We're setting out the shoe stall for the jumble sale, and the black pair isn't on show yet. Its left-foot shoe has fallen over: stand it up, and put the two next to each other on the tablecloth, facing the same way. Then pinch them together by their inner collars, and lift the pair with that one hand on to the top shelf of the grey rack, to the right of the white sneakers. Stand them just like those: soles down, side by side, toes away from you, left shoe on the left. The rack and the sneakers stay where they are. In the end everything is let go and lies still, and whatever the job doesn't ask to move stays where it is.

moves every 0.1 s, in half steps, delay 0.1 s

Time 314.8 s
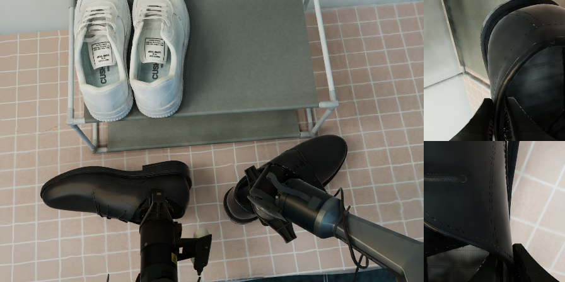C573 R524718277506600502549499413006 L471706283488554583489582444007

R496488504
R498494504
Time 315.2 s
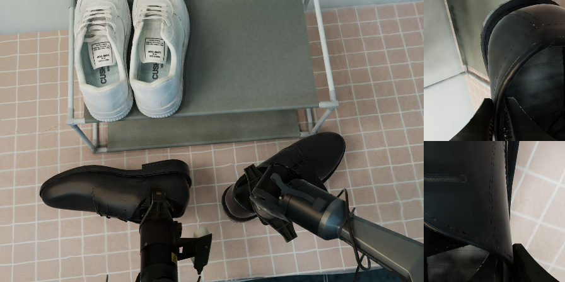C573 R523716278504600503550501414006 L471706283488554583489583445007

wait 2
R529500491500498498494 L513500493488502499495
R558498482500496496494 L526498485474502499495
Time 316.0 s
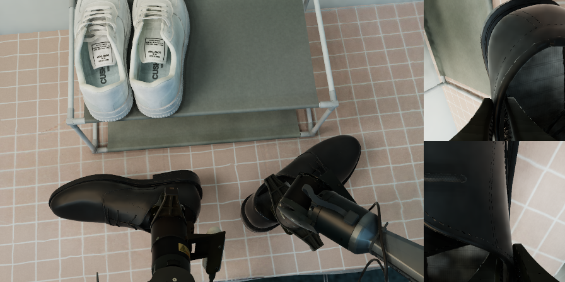C573 R536715272505600502559499420006 L480703278490575565490565424007

R557510456500456500494 L571522458429510486495
R554512454498452500494 L567526459429508486495
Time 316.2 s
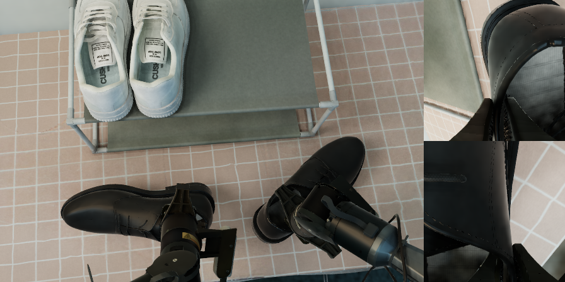C573 R541715268505600503569499427006 L485704275494587550490549413007

R545512457498450500494 L565534461429508486495
R541512456498448502494 L567538461429506484495
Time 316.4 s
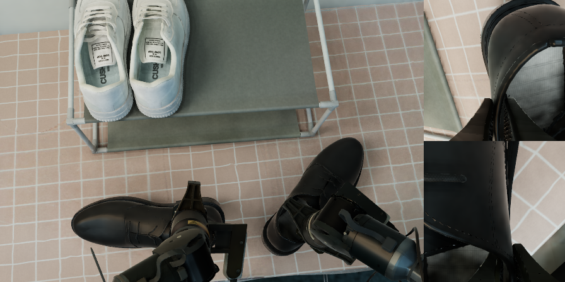C573 R545715264504600503578499438006 L489706272496595531489531405006

R537512458498446502494 L562538465433506484495
R535512462498444502494 L556538468437504487495
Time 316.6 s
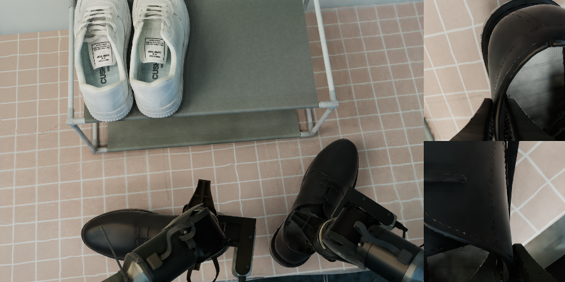C573 R548715261502600503587499450006 L493709269499599512487512402006

R529512471498442500494 L545544479453500489495
R525512479500440500494 L534552486467498492495
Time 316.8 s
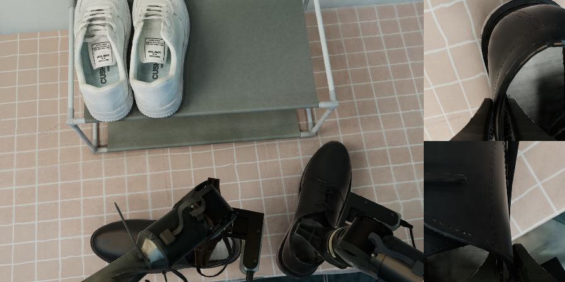C573 R551715258501600503595500469006 L497713267500600496484496401006

R514510500500438500494 L523552493483494492495
R508508517502438498494 L517550496493494493495
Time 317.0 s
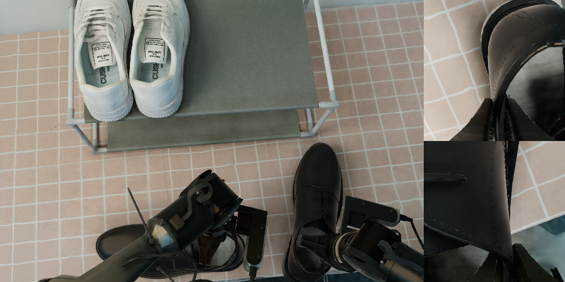C573 R552716257500600503598500482006 L497716266499600491484491402006

R500506538504438498494 L514536502497492492523
R490504551506436501494 L514526502499492494523
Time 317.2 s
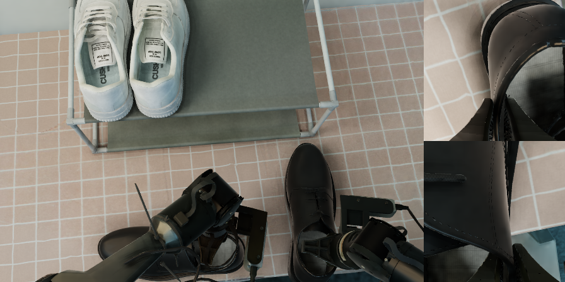C573 R553716259501600503600499500006 L497718266500600491484491402013

R478500568508434501494 L514522502499492494515
R469498579510434501494 L514524502499490494500
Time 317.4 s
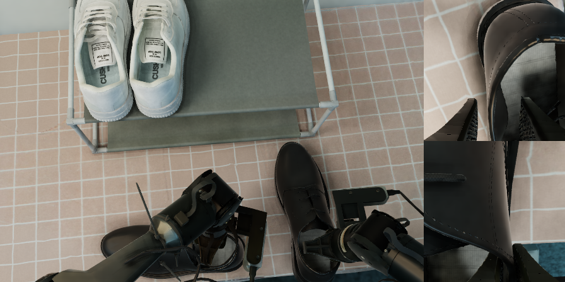C573 R553716263500600504598499518006 L497718266500600491484491402028

R456498584510434501494 L513488508501490490500
R448498585510434501494 L511450509504490486500
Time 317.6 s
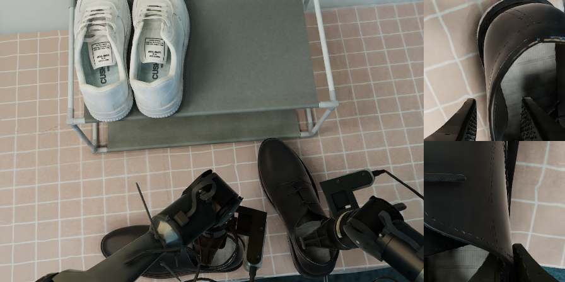C573 R549715271499600506591499541006 L497717267501600492484492402028

R430496585510432501494 L474426519518474480500
R414496581510432499494 L435414527531458473500
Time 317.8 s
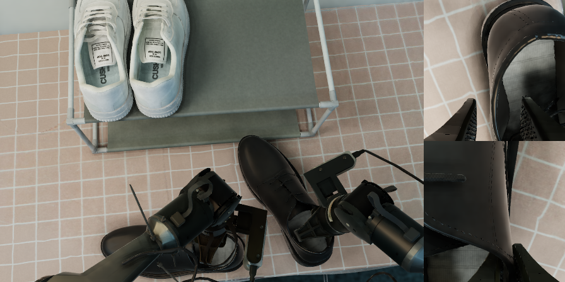C573 R546715275498600507584498554006 L497711268504600495485496401028

R391492570512432499494 L400428533537446474500
R374490560514430500494 L387442539541440474500
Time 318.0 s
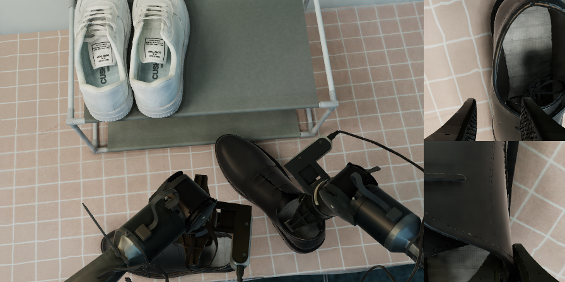C573 R539714282498600508573496569006 L487703269510599506498506400028

R362492549514430498494 L381452541541436476500
R357492540512432497494 L377456540541434476500
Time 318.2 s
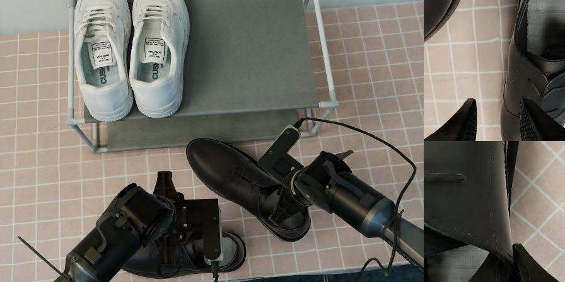C573 R527713286496599511557493582006 L476697271513597520514518403028

R362502529511436495494 L375458540541434478500
R369508521509440493494 L373458540543434479500
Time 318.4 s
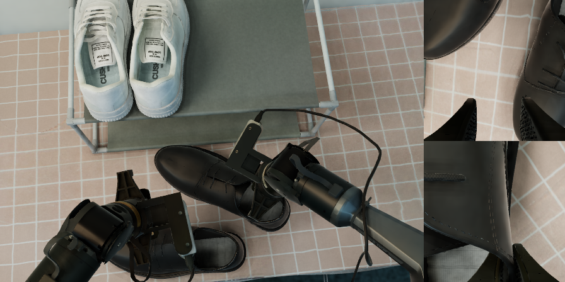C573 R515712289495599513540490591006 L464693273512594533532527409028

R386520507507448495494 L369456535544432481500
R400526497505454494494 L365454533546432483500
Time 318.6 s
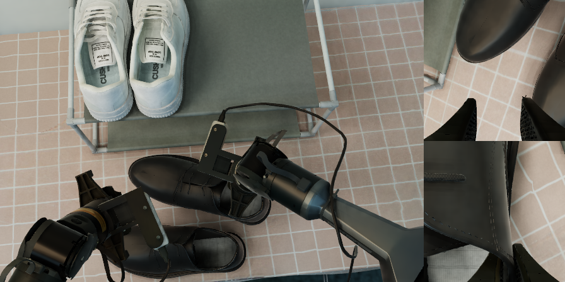C573 R505714290494599514525487596006 L452689275508589545548536420028

R438534493502472496494 L366454531548432485500
R468540496500486498494 L366454529548432487500
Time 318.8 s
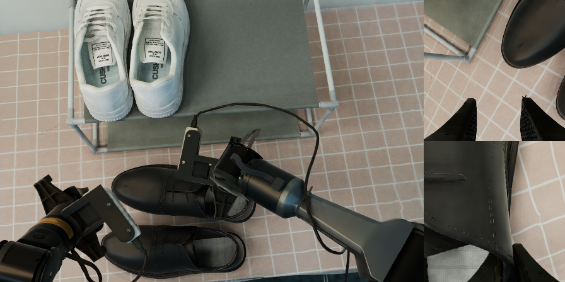C573 R499716289495599514514487598006 L440684276501582557563544436028

R490538499 L384458525544440489500
R496536504 L403464521539450490500
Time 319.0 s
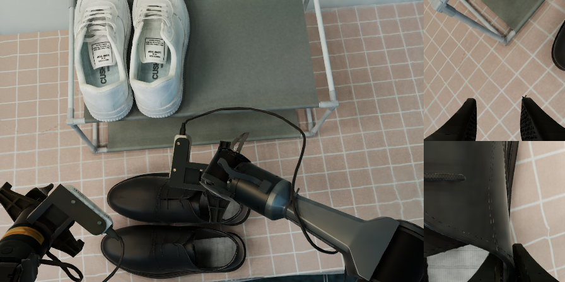C573 R498719288495599513511487599006 L429681277489576565573550454028

R500532502500502500522 L446478518527470491500
R502530500498502498522 L478490518517484490500
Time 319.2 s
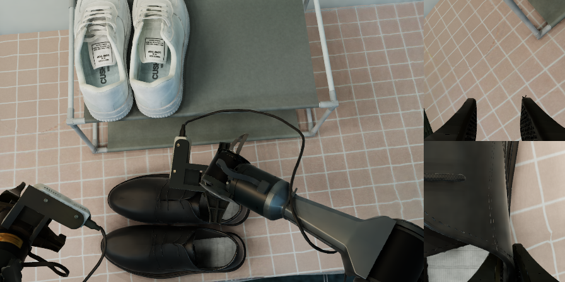C573 R498720288495599514511487599012 L422678277483571568578553465028

R506530499496502496515 L498498518511492491500
R511534495495502491500 L502500518511496491500
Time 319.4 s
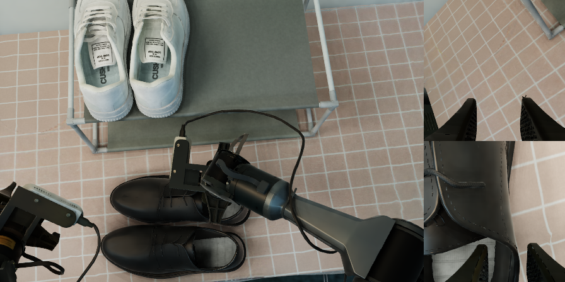C573 R498720289495599514511487598026 L422678277482570569578552466028

R513502489495502491500 L502500518511496491500
R514466483495502491500 L502502518509496493500
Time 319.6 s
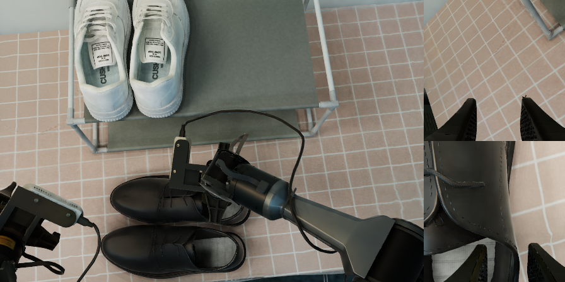C573 R498720289495599514511487599026 L422678278483569570579552467028

R528430465493498511505 L502500514509496493500
R540404448490494533505 L501500510505496494500
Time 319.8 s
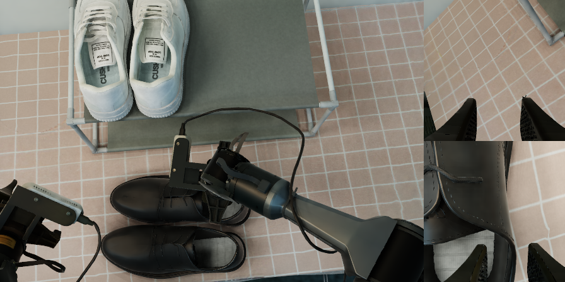C573 R500714287495599514511487599029 L422678278483568571580552469028

R545416427487490559519 L499502506
R549440421483490575517
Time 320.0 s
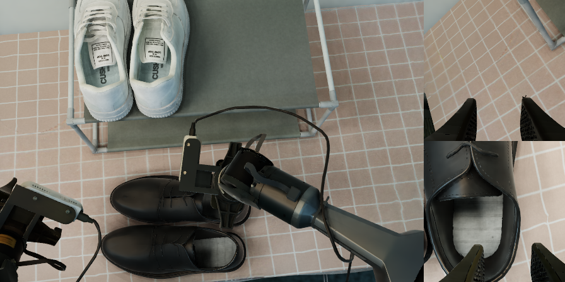C573 R504703282479597511510491599039 L422677279483567572580552470028

R532482427486490573525
R513508437488492567518
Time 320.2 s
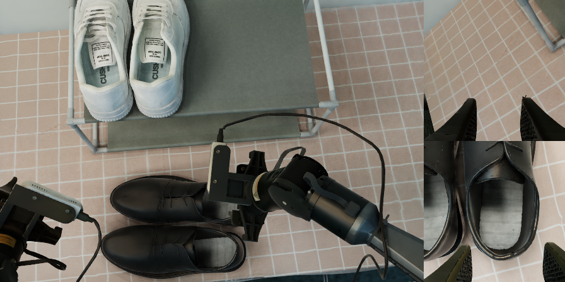C573 R508699274453588504507499600060 L422677279484567572580551470028

R487538458492496549508
R472556479496500534500
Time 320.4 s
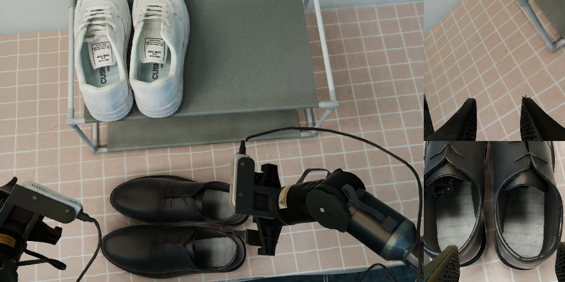C573 R507700270440580502504501600064 L422677279484567572580551470028

R477548493498504516500
R490536501497504506500
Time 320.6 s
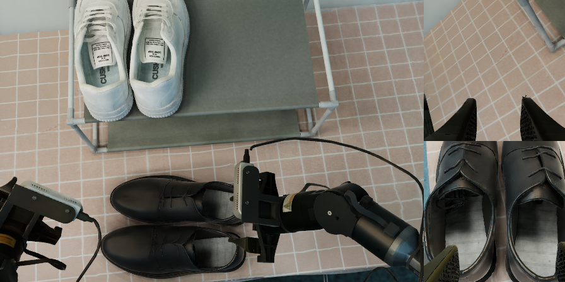C573 R505702270436577503504500600064 L422677279483567572581551470028

R500530500494504497500
R504530496494504495500
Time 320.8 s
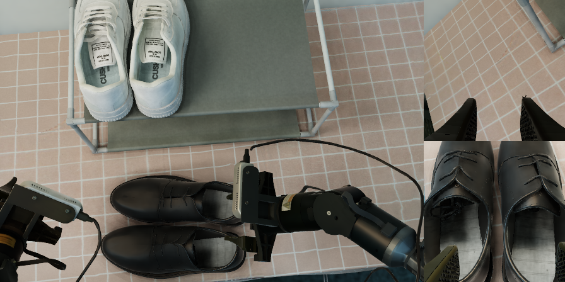C573 R504702270435576503505499600064 L422677279483567572581551470028

R504532496494504495500
R506532497493504493500
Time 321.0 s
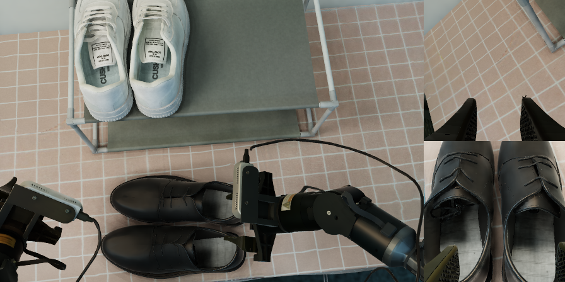C573 R504702270435576504505500600064 L422677279483567572581551471028

R504526496494502495500
R502514498
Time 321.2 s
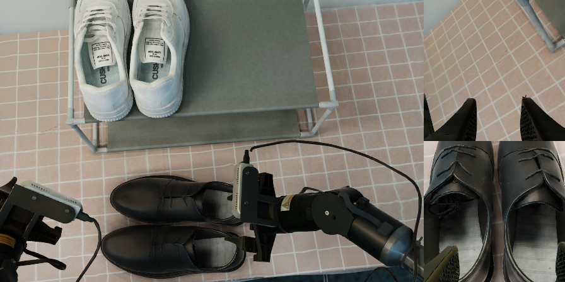C573 R505705270436577503506501600064 L422677279483567572581551471028

R502508498
hold
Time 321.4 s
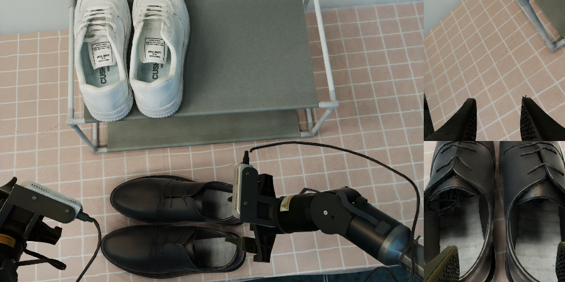C573 R505705270437577502506502600064 L422677279483567572581551471028

hold
hold
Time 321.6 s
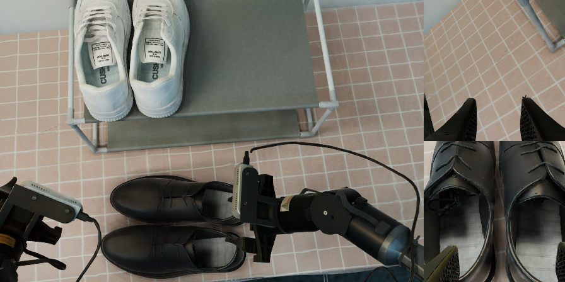C573 R505706270437577503506502600064 L422677279483567572581551471028

hold
R480532502
R459562505
